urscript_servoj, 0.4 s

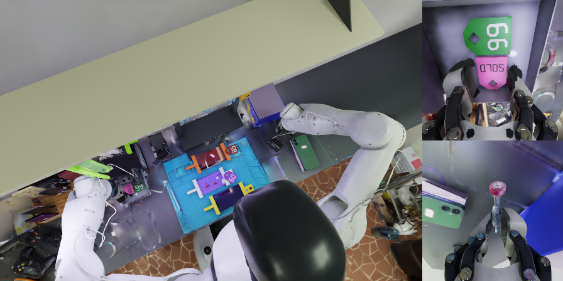R joints 47 -49 -80 -102 -54 -39 12, 382 -381 68, 3 -10 -99, 93 37 -1, 12. L joints -46 -42 76 -85 46 -51 9, 415 384 136, 0 -23 -97, -100 3 0, 44. Camera 190 89 1228, 24 -11 -96, -41 -91 0
servoj([0.8282, -0.8618, -1.3999, -1.7740, -0.9378, -0.6884, 0.2035]) # right
rq_move(229) # right
servoj([-0.8102, -0.7277, 1.3229, -1.4921, 0.8085, -0.8843, 0.1565]) # left
rq_move(161) # left

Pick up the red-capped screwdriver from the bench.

servoj([0.8728, -0.8631, -1.3564, -1.6722, -1.0340, -0.8371, -0.2465]) # right
rq_move(255) # right
servoj([-0.8462, -0.7918, 1.4080, -1.4951, 0.7894, -0.8522, 0.2231]) # left
rq_move(134) # left
